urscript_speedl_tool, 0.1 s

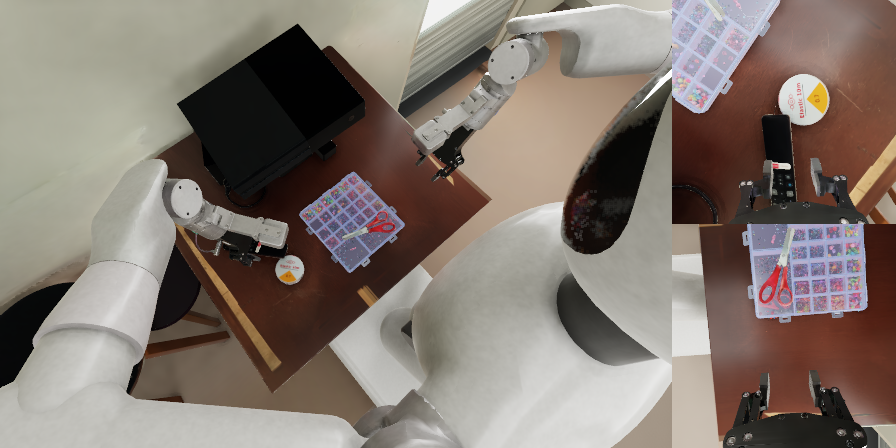R 205 638 332, -30 92 -24, -62 0 78, 41. L -175 705 169, 32 94 -7, -19 -1 -98, 39. Camera 800, 0 95 30, 100 0 0

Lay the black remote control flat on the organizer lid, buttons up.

speedl(in_tool([0.000, 0.000, 0.000, 0.00, 0.00, 0.00]), a=5) # right
rq_move(103) # right
speedl(in_tool([-0.039, -0.008, 0.013, 0.01, 0.01, -0.05]), a=5) # left
rq_move(92) # left
